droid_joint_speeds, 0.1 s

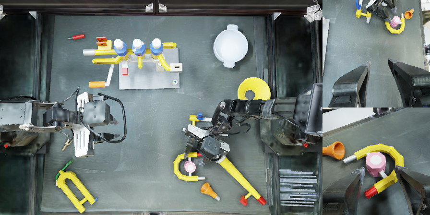R joints -14 16 52 -86 -60 24, -113 -129 45, -78 43 -45, 48 88 1, 48. L joints 5 -24 37 -18 36 3, -6 108 226, -13 -68 -72, -96 -9 26, 28. Camera 1 -5 857, 8 -2 -100, 0 -100 2

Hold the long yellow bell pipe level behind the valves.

[0.01, -0.14, -0.10, 0.25, 0.28, -0.13, 0.22, 0.00, 0.00, 0.00, 0.00, 0.00, 0.00, 0.54]
